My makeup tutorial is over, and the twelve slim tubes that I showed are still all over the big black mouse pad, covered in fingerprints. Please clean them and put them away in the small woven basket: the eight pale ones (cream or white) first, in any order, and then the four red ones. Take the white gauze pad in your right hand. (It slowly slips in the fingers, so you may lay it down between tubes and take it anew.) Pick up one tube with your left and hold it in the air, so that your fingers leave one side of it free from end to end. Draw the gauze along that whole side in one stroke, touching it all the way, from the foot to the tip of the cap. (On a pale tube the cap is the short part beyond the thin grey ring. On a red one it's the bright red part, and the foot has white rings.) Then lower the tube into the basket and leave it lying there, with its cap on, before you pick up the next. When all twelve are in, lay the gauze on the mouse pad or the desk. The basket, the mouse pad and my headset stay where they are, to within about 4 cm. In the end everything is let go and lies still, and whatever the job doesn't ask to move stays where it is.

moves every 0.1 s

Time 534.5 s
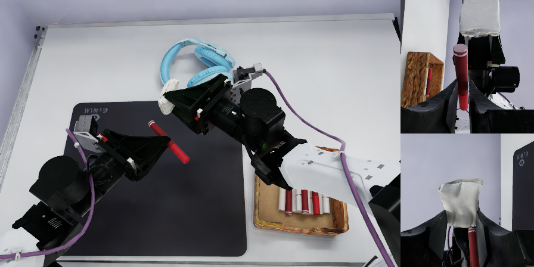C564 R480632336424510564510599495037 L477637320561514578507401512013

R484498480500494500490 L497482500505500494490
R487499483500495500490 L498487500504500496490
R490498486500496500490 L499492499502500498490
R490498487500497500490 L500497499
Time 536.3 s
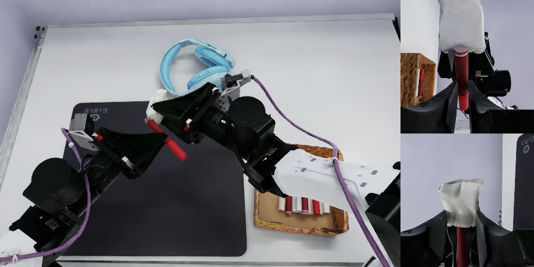C564 R475632331421511561510599495037 L476634320562509578503400509013

R500498498
R500498498
L500498501
L500498501
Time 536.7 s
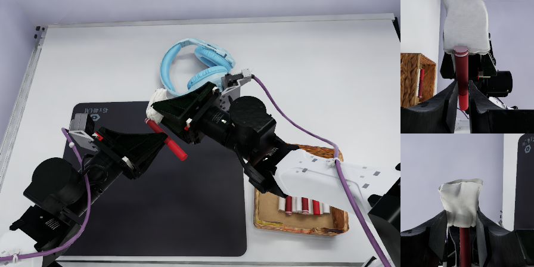C564 R476631331421510561510599496037 L476634320562509578503400509013

L500497500
R499502499 L500497500
R499502499 L500497500
R500502499 L500496500
R499502499 L500497500
R500502499 L500497500
R500502500 L500496500
R505502492 L500496500
R510502485 L500497500
R518502478 L500497500
R522501473 L500496500
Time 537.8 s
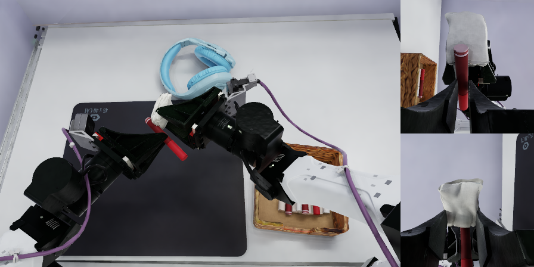C564 R479631327422511561510599495037 L476634320562510578503401510013

R524501472 L500497500
R524501471 L500497500
R524502472 L500497500
R524503472500498500490 L499497501
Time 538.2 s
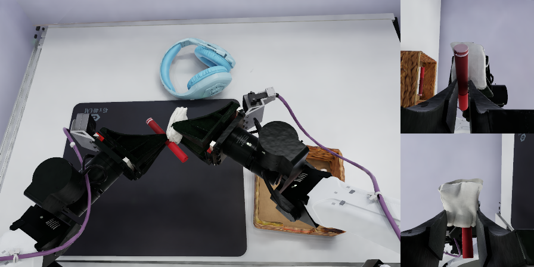C564 R487630318422510561509599496037 L477634319563509577503401510013

R524504471 L499497502
R524505471 L498497503
R524507471 L498498503
R524509471498498498490 L498500502
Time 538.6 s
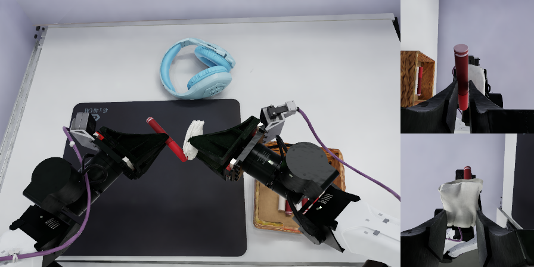C564 R495628310421506561507600499038 L477633319563508577503400509013

R523512481497500497490 L498501502
R525514491496503497490 L499502501
R533514527496513496490 L511499504498503504490
R541515554495520496490 L522497509496506507490
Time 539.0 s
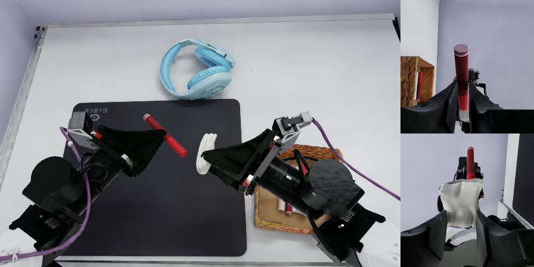C564 R501626305421504561506600500037 L476631322560508579502400508013

R549513578495527496490 L543496518492509515490
R552509586495528497490 L558503523488512522490
R554500587497528498490 L572516522484515530490
R557493586499527498490 L578527519482517536490
